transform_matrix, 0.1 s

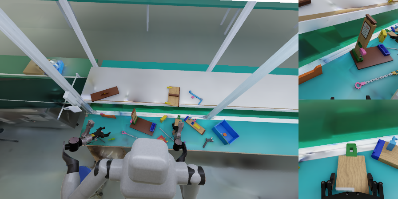R 410 -266 13, 85 -17 -50, -19 -98 1, 69. L 268 364 164, 56 -55 -62, -58 -80 18, 69. Camera 12 8 1196, 49 1 -87, 6 -100 2
right matrix: 0.494 -0.194 0.848 0.410 -0.093 -0.981 -0.170 -0.266 0.865 0.005 -0.502 0.013; gripper: 0.069
left matrix: 0.591 -0.578 0.562 0.268 -0.259 -0.796 -0.547 0.364 0.764 0.178 -0.620 0.164; gripper: 0.069

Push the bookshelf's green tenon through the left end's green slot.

right matrix: 0.496 -0.195 0.846 0.409 -0.095 -0.981 -0.170 -0.267 0.863 0.004 -0.505 0.012; gripper: 0.066
left matrix: 0.591 -0.579 0.562 0.268 -0.259 -0.796 -0.547 0.364 0.764 0.177 -0.620 0.164
